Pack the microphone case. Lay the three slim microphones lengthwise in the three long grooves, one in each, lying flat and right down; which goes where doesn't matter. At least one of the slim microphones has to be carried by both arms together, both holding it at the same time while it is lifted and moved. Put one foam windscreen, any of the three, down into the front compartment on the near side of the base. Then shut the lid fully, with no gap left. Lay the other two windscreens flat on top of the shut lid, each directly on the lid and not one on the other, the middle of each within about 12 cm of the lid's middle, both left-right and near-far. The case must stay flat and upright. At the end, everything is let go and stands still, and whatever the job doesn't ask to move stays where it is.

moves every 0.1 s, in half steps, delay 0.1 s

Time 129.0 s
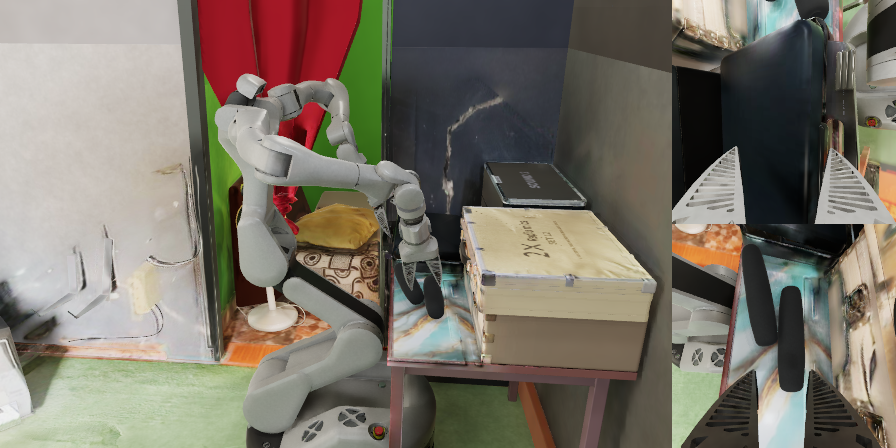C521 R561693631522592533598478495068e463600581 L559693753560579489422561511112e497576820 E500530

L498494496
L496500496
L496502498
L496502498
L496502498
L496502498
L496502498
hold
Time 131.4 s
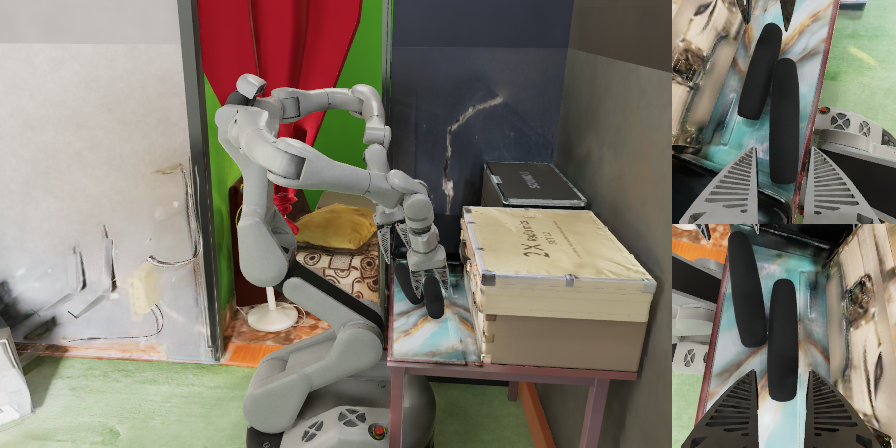C521 R567700633522592533598478496068e469602584 L549698690525591466403521486068e522576785 E500530

L508500499
L508500499
L508500499
L510500499
L506498499
hold
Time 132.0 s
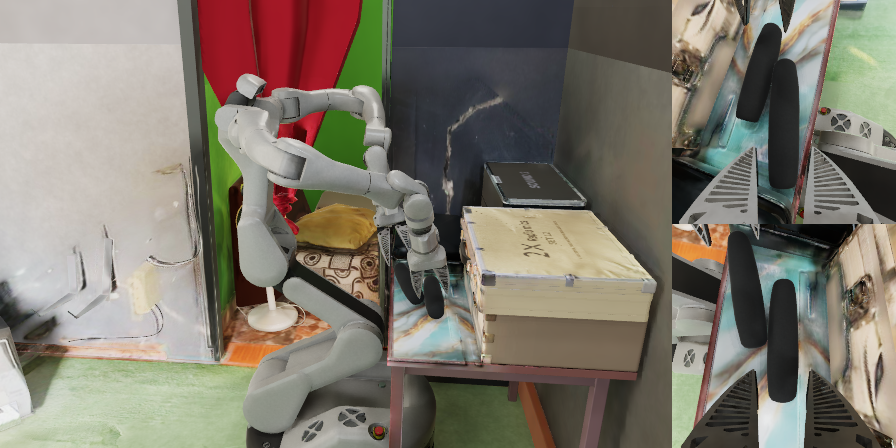C521 R567700633522592533598478496068e470602584 L550698689525591466403521486068e523577784 E500530

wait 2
R505518508502500500500 L504518498500502502500
R508536515 L509536493
R508548517 L507552489
R506552520 L505554485
R506548518 L503550488
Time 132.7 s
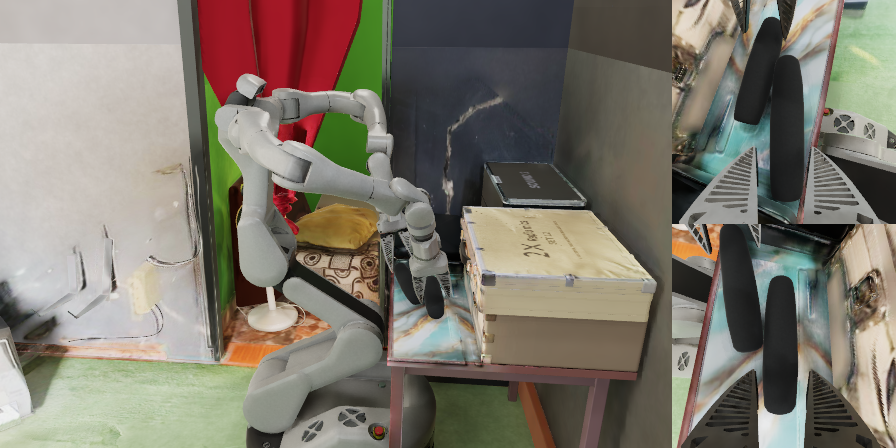C521 R570706636523591534597478495068e472604586 L553705687525590466403522486068e524580782 E500530

R504542516 L503544490
R501526508500500502462 L499526494500500502461
R496510502500500502462 L496512498500500502461
R498502500500500500479 L498504502500500502480
R498502500500500500486 L498504502500500500488
